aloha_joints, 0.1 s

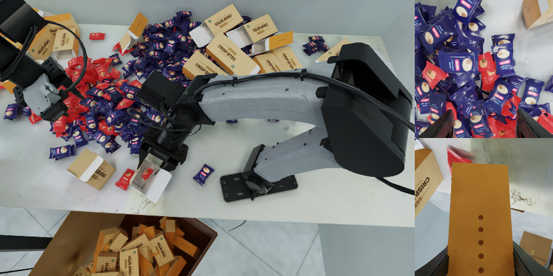R joints 52 71 37 -32 -42 86, 63 -133 93, -35 64 -68, -51 -74 -44, 40. L joints -54 118 115 -74 15 93, 224 16 167, -8 -32 -94, -53 82 -23, 50. Camera -122 -235 599, 43 -8 -90, -18 -98 0
[-0.948, 2.051, 2.003, -1.300, 0.255, 1.621, 0.50, 0.912, 1.248, 0.638, -0.553, -0.736, 1.506, 0.41]

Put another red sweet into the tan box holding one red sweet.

[-0.877, 2.080, 2.046, -1.377, 0.143, 1.801, 0.51, 0.912, 1.248, 0.638, -0.553, -0.736, 1.506, 0.39]
